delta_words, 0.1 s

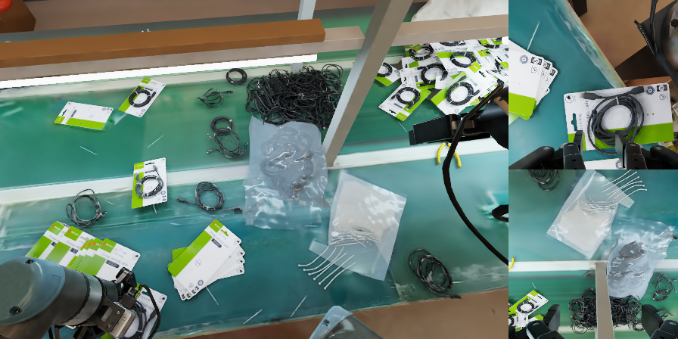R 287 343 264, -8 88 47, -99 -3 -12, 87. L -285 664 48, 0 100 0, -45 0 -89, 40. Camera 754, 0 86 51, 100 0 0

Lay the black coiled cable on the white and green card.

done
